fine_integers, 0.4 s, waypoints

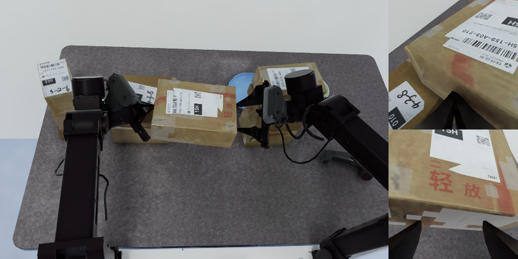R 323 -34 276, 29 76 -59, 95 -14 28, 64. L 348 191 284, 51 -73 -46, -84 -53 -10, 0. Camera -116 189 911, 53 -14 -84, -8 -99 11
32284,-3398,27631,-17789,-17657,-11670,6373,34765,19061,28446,20377,-12104,13213,0

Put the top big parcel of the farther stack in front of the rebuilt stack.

28552,-8048,27372,-17412,-18000,-11697,6407,31305,12029,27967,18095,-12674,13216,0
